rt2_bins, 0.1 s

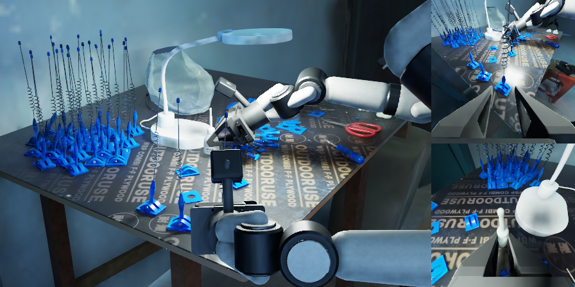R 531 63 40, 63 56 -54, 65 -76 -2, 15. L 256 315 70, 69 -63 -35, -67 -74 1, 41. Camera -210 805 486, 64 -65 -40, -71 -70 -1

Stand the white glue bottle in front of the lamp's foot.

0 128 129 126 128 128 128 228 128 128 128 128 128 128 135
